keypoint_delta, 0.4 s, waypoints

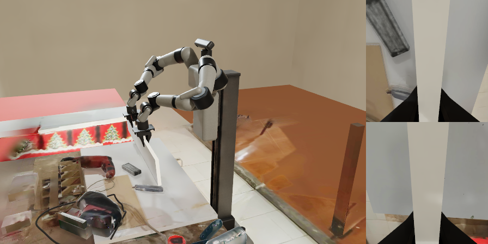R -284 676 1771, 8 100 3, -94 8 -34, 16. L -191 674 1518, 8 100 3, 94 -9 34, 16. Base. Camera 836, 0 34 94, 100 0 0

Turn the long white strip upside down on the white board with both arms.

R514553482581459527618474540 L513552480579459529615474543 B501500500
